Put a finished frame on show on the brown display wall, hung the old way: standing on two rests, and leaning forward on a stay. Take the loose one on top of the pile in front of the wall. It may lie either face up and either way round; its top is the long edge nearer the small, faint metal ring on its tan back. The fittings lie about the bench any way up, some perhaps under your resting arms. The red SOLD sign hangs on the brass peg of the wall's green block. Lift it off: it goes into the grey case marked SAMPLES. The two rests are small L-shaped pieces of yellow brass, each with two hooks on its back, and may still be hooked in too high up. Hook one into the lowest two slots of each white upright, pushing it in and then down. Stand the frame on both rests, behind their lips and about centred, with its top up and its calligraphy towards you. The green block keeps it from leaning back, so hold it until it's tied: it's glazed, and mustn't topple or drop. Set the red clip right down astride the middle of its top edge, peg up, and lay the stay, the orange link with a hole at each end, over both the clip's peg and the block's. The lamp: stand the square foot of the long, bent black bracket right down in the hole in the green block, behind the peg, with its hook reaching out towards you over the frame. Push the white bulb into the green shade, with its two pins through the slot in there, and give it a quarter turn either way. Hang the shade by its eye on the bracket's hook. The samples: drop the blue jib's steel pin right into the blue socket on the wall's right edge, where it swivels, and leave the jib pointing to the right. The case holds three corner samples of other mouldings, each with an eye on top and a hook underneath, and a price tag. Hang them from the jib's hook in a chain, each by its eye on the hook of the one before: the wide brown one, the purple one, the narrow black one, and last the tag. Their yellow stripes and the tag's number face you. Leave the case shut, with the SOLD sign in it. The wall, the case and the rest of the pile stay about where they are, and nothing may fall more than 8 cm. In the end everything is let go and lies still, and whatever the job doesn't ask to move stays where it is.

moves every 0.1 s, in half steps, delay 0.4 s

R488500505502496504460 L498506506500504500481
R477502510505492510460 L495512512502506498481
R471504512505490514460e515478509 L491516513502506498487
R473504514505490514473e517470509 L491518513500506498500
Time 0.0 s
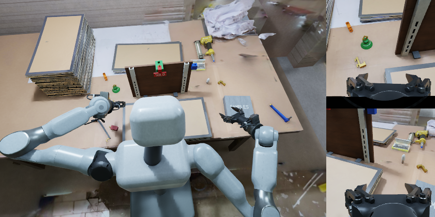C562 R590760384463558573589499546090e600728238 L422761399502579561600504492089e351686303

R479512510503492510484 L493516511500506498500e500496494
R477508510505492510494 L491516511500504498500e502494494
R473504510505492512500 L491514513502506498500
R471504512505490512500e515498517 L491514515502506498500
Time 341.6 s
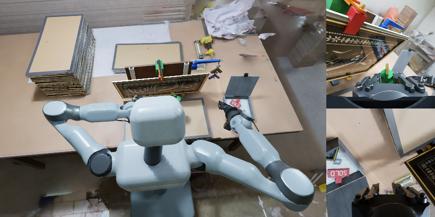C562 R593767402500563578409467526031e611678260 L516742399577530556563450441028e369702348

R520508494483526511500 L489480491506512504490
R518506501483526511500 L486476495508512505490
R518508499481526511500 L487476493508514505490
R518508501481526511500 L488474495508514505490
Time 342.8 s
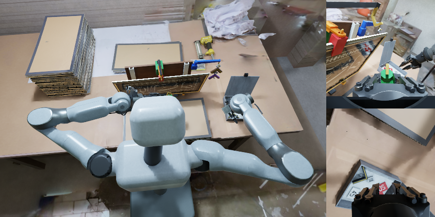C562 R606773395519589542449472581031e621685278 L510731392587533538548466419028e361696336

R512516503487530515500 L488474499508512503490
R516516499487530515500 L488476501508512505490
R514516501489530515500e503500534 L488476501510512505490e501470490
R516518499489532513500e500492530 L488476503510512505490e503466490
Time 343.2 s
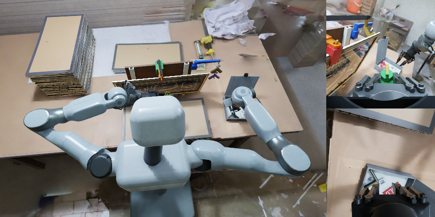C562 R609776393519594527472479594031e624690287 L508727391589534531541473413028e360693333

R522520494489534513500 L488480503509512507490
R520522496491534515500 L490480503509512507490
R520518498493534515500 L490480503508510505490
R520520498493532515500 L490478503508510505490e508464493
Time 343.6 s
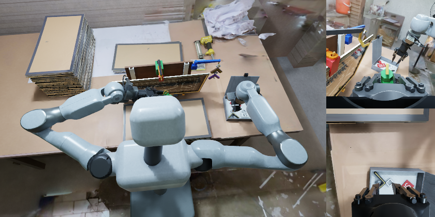C562 R612779392513598515496486599031e626693293 L505722390590536524533480407028e360690331

R522522496493534515500e497486514 L492478505511512507490e512456493
R522522498495534514500e495476510 L491480509511512507490
R532518496497534510500 L491482509509510507490
R522512496498522504500 L494488506504506504490
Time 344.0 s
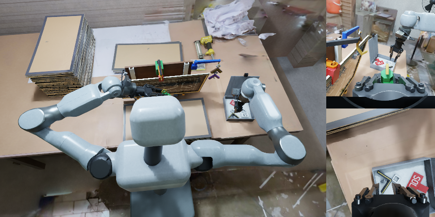C562 R616783391506600506522493597031e626693297 L503718389590539518525488404028e360686331

R520514498500520504500 L496486504504506504490e512466495
R520516502502526506500e496478496 L496486506506508506490e515458493
R522512500502522506500e494472496 L495488508508506505490
R524510496502520504500 L495490510506504506490
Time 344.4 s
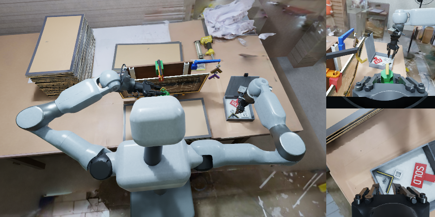C562 R619786390497600503545499590031e626691298 L502715390589543514518495402028e362680330

R522512498502522504500 L495490510504506506490
R522512496500522504500 L497488512504506504490e516468499
R516508501502516502500 L497490510504504502490e514466493
R510510503502508502500e494482504 L497496510
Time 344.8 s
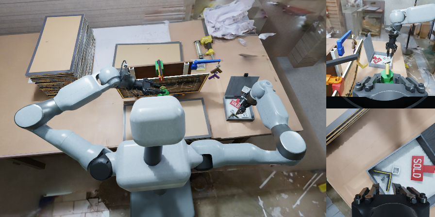C562 R621789391493600505558500581031e625689298 L501712391588545511513501401028e364674330

R504512502e495480508 L497500510
R510512497500504498500 L499500510
R504510502 L499500510
R502512500500504500500 L499502510e510480497
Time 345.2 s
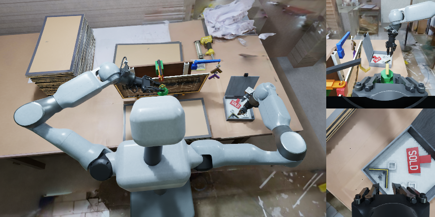C562 R624791391491599507568501573031e625688297 L501710392588547510509504400028e367670329

R500512502 L499502508e512478495
R500512502500502502500e497486510 L499500508
R502510504e495482510 L499498508
R510510499500504500500 L498498506
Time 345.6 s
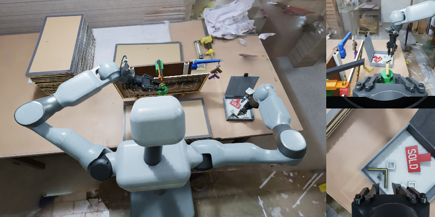C562 R625793391492599507570500572031e624686298 L501710394588547510509504400028e367669330

R506508502 L498500506
R504510500 L499502508
R502510502500504500500 L499502508e510486501
R500512502e495486510 L499500508e510484499
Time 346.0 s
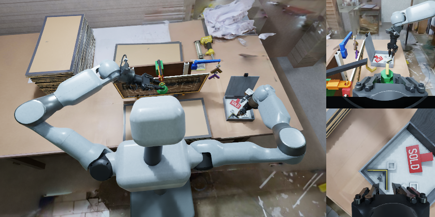C562 R624795391490599508571501571031e624685300 L500710396588547510509504400028e369667330

R500512504e495482512 L499498508
R508508499500502498500 L500498506
R506502502
hold
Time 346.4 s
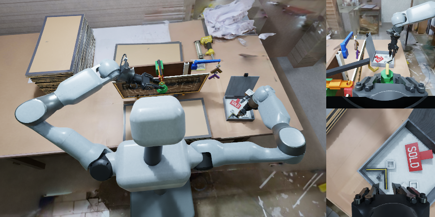C562 R625797391490599508573502569031e624685300 L500711397588547510509504400028e370666330

hold
hold
hold
hold
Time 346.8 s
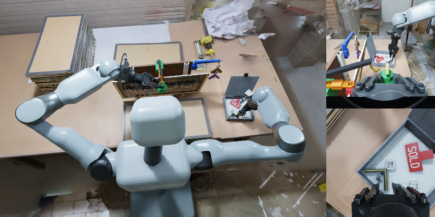C562 R625798391491599508573501568031e623683302 L500710398588547510509504400028e370665330

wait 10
R496506502502498502486 L498502506
R494510504504498502486 L499504512
R494510502504498500490 L499506514
R492512503e496488506 L499504512
R494512500e495486510 L499502510
R500510498 L499502510
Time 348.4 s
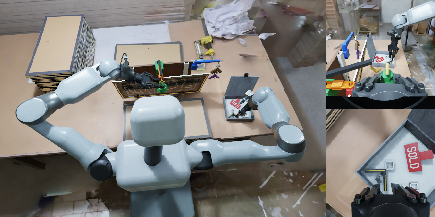C562 R625799392490599509573501568024e623683302 L500710398588547509509504400028e371665330

R498506500 L499502508
R496506504 L497504508
R494508504 L497506508
R494510504e497490510 L499506510
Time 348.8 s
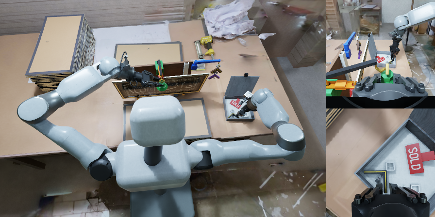C562 R625802392490599511572500569018e623681303 L500710400588547510509504400028e371665331

R496510504e495488512 L499504510
R502506500 L498504506
R500504502 L498506504
R496506504 L498508504
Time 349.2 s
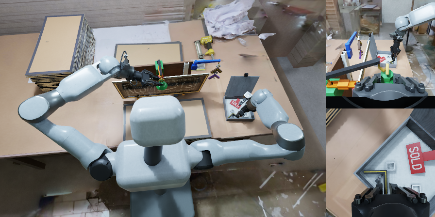C562 R624803392490599511572500569018e623682303 L500711402588547510509504400028e372665332

R496508504 L498510506
R496510502e497492510 L498510506
R496506502e495486512 L500506502
hold
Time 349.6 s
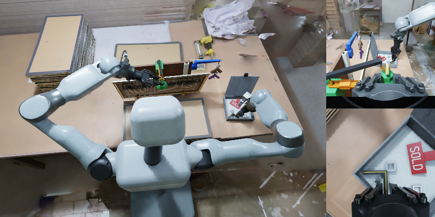C562 R624804392491599510572500569018e622680305 L500711403588547510509504400028e372665333

hold
R496498504
R496498504
hold
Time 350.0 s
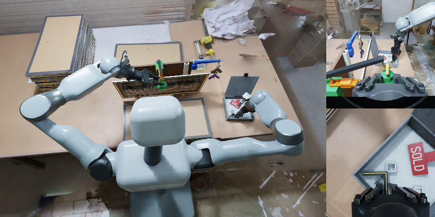C562 R624806393490599511572500569018e622680307 L500712404588547510509504400028e372665333

hold
hold
R498500500502500500482 L500502500500500502514
R500500500502500500482 L500500500500500502514
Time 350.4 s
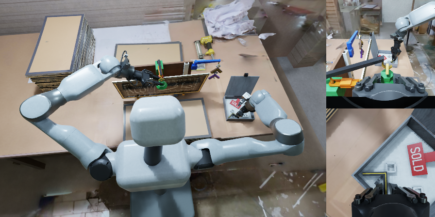C562 R624806393490599511572499569018e622679307 L500712404588547510509504400028e372665334

R502500498500500500491 L500498500502500500512
R502500498500500500492
R502500500500500500492
hold
hold
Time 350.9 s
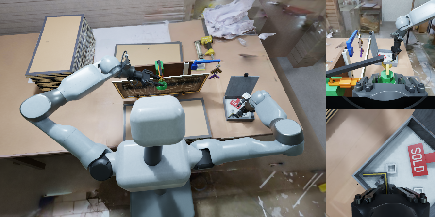C562 R624806393490599511572499569008e622679307 L500713404587548510509504400039e373665334

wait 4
R500488502 L498500500
R500476502 L496498500
R500468506 L496498500
R499466508504500500492 L496498500
R496466506e486466499 L496498500
R498468504e484464503 L494498500
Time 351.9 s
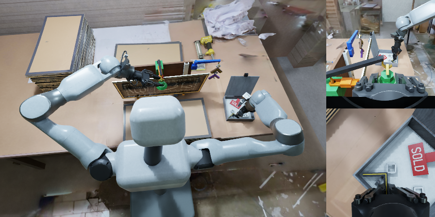C562 R624805393490599511572500569008e622678306 L499712404588547510509505400041e372665333

R502468502 L494498500
R498476502 L496500500
R493480511510500501492 L494498500
R485480519518500501492 L492498501
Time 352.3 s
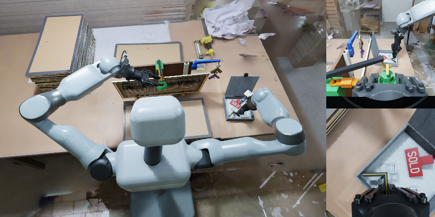C562 R623799394490599512572499569008e620674306 L499712404588547510509505400041e372665333

R483480517518500501492e490478473 L490496501
R481482515516500501492e490480477 L490498501
R487486513518500499492 L490498501
R481486517522498500492 L490498501
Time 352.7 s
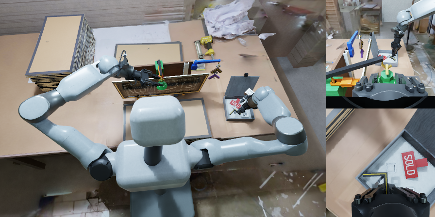C562 R623794395490598517572495569008e618670304 L498711404588547510509505400041e372665332

R479486518522500500492 L488498501
R485490511514500501492 L490498501
R485492511514500501492 L492498501
R485490519520500500492 L490498501
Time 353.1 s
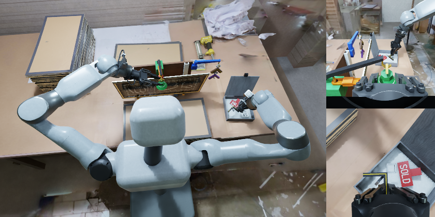C562 R620791400490595530572486568008e617668299 L497710403588547510509505400041e371665331

R477490518522500500492 L488498501
R485492511514500501492 L492498503
R483492509514500501492 L492498501
R483488517520500500492 L490498501
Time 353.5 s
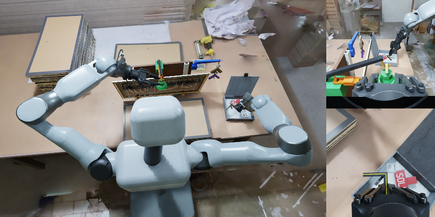C562 R617789404490590543572477566008e616667294 L495709403588547510508505400041e370665330

R477492516520498502492 L488498501
R487494511514500501492 L492500501
R487494511514500501492 L492498501
R479490518520500500492 L490498501
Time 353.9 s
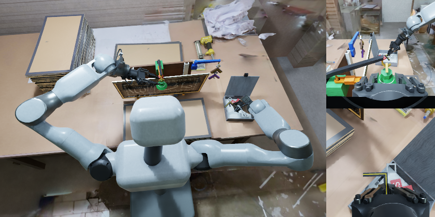C562 R614787408490583554571468562008e616667291 L494709403588547510508505400041e370665330

R477492518522500500492 L488496503
R481498509514498501492 L490498503
R483498509512498501492 L490498501
R481490519520500500492e509522491 L490500501
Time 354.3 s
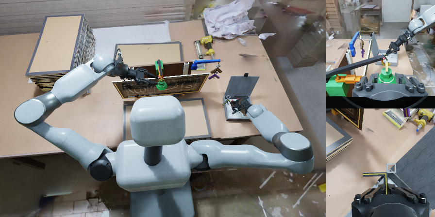C562 R611784412489575565571460558008e616668288 L493708403588547510508505400041e369666329

R475492520522500502492e512526493 L490498501e502492494
R479496512514500503492 L492498503e504490496
R481496511514500503492 L492498503
R479490520520498500492 L492498501
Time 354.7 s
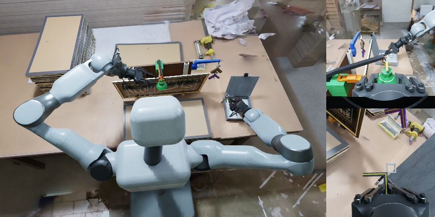C562 R608782415489566574570452553008e617670287 L491707403588547510509505400041e368666328

R475496518520498502492 L490496501
R481498511512500503492 L492498501
R481500511512500501492 L492498503
R479490520520498500492 L490498503
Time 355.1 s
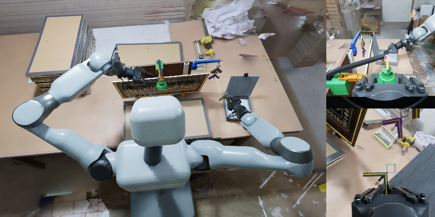C562 R605780419489555583571446546008e619674287 L490706403588547510509505400041e368665327

R473494518522498502492 L488498503
R483500513514500501492 L490500503
R483500513512500503492 L490498501
R481490519520500502492 L490498501
